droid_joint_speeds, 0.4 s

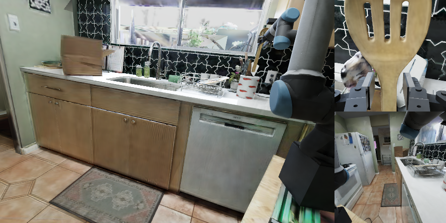R joints -192 -75 99 -178 -77 -7, 753 26 400, 91 2 -42, 3 -100 1, 29. Camera -536 486 263, 94 11 -33, 15 -98 10

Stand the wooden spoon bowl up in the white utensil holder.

[0.00, 0.09, 0.11, -0.21, 0.00, 0.00, 1.00]
